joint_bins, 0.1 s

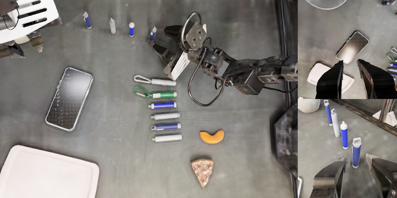R joints -33 26 46 0 -52 1, 267 -66 31, 52 78 -35, 84 -55 1, 31. L joints 31 -3 9 1 84 -83, 168 184 201, 0 2 -100, 37 -93 -1, 25. Camera -3 1 701, 16 -7 -98, 0 -100 7

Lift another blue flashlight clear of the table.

128 128 128 128 128 128 129 128 128 128 128 128 128 102
